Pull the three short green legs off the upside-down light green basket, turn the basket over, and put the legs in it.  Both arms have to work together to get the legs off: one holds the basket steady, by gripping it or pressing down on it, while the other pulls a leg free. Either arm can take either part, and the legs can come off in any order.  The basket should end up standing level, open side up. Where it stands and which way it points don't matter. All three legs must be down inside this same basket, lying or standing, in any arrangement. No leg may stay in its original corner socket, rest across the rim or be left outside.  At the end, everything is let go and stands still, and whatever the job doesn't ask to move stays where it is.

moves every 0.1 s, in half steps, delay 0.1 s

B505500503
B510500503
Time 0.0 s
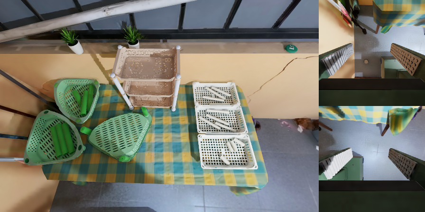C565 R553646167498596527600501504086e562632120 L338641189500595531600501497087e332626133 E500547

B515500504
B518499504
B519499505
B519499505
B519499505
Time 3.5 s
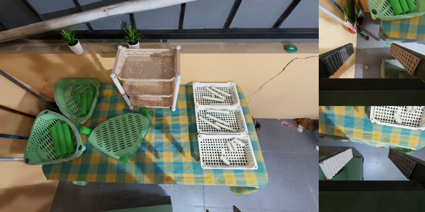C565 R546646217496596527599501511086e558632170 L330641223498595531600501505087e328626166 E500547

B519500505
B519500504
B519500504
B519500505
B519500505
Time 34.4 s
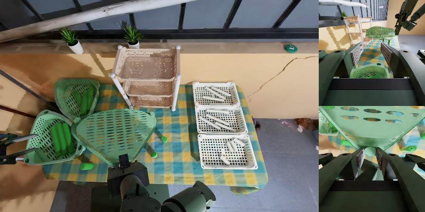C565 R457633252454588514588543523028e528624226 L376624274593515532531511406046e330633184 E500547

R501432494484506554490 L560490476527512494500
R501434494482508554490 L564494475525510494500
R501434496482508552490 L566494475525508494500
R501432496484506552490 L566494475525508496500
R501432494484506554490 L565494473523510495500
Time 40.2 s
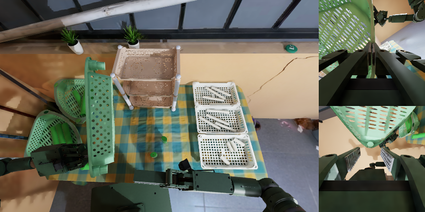C565 R484594247401491508490599487053e539640184 L445619263599506510504561421002e360632184 E500547

R541558512519492452500 L462540513498506556498
R530560514519492450500 L457546516497506562499
R528560516520492448500 L457544518499506564499
R528560516520490448500 L457542518499506564499
R528560516520490448500 L457542518499506564498
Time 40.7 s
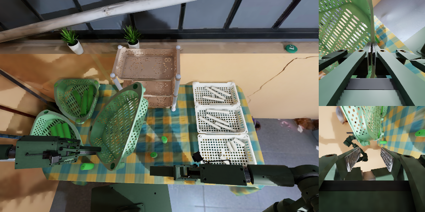C565 R493611250408538502538592506053e560636202 L434631267579561503466549420002e351622205 E500547

R530558516522492449500 L455542516497508564498
R530558514522492449500 L457542516497508560498
R528560514520490448500 L462548515498506556498
R516560518520490448500 L474564510500504540498
R501558522520490448500 L485576506501502524498
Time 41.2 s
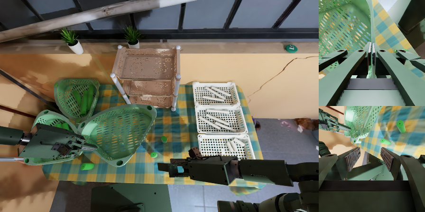C565 R500628254438578507577559526053e566627218 L424646271537593498441522422002e353606220 E500547

R478556525519490452500 L490584501499500510498
R460554529519490454500 L498584500
R454552528516492458500 L498566498
R454548528516492460500 L498546498
R463538521513492467500 L498530498
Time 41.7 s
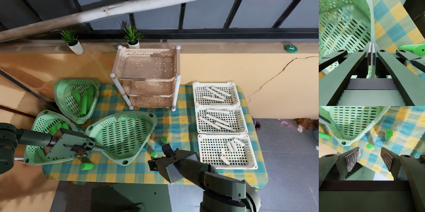C565 R491644262476595518591515539053e557621232 L423665271533594498440519422002e353610218 E500547

R467528516510494475500 L498520498
R478518511506496485500 L500510500
R487510506503498492500
R493504503
hold
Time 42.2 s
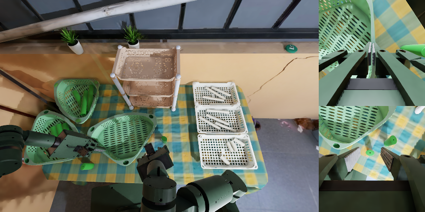C565 R486649265489597523591500542053e549618237 L423667271533594498441519422002e352611217 E500547

hold
hold
R498518500 L498500500500500502540
R498534498 L498500500500500502540
R503554496 L502500500500500500538
R500570498 L502500500500500498518
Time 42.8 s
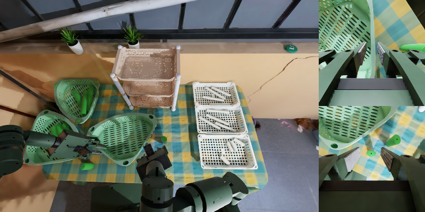C565 R485655265488597523591501542053e551619234 L422668270532595497440518422042e352611217 E500547

R503554496 L500484500500500500505
R505534497 L500470500
R502516498 L502438502
R502504498 L502412500
L500424498501486496500
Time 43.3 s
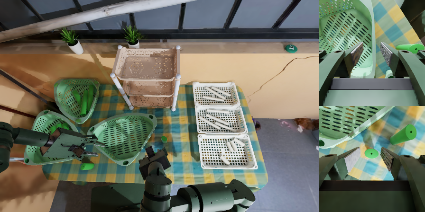C565 R485664264489597523591501542053e555622230 L422655270532595497440518422045e353609218 E500547

L495442495499472496500
L488472486497454495500
L484494482495440493500
L483504477493436493500
L483502477493432493500
